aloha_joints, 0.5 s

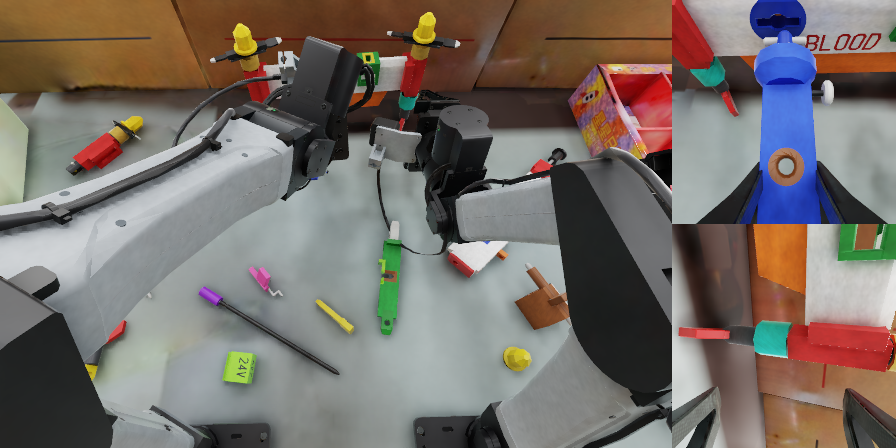R joints 7 110 45 48 5 -87, 499 -155 107, 96 2 -28, 28 -2 96, 76. L joints -28 101 71 -19 -21 -23, 439 36 141, 72 3 -70, 6 -100 1, 30. Camera 80 6 553, 43 -1 -90, -3 -100 0
[-0.483, 1.761, 1.246, -0.334, -0.373, -0.408, 0.30, 0.120, 1.916, 0.788, 0.845, 0.092, -1.515, 0.77]

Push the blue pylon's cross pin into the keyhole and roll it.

[-0.483, 1.761, 1.246, -0.330, -0.379, -0.408, 0.00, 0.163, 2.041, 0.841, 1.112, 0.112, -1.552, 0.78]
